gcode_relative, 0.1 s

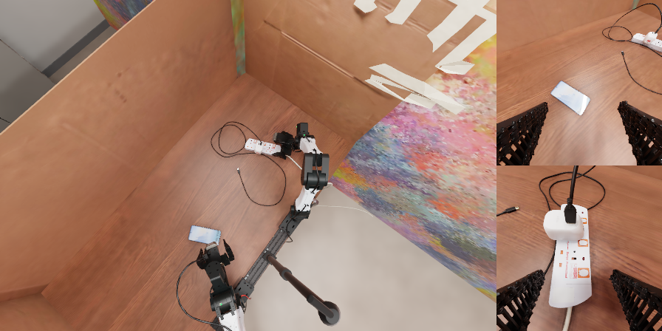R 302 -485 54, 65 26 -72, 41 -91 5, 93. L 227 108 194, 67 -40 -63, -51 -86 0, 97. Camera 137 -11 1314, 17 -23 -96, -79 -61 1

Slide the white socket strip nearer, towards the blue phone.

T1 G91 G1 X3.1 Y0.7 Z-5.0 A0.0 B-0.1 C-0.1 S91.8
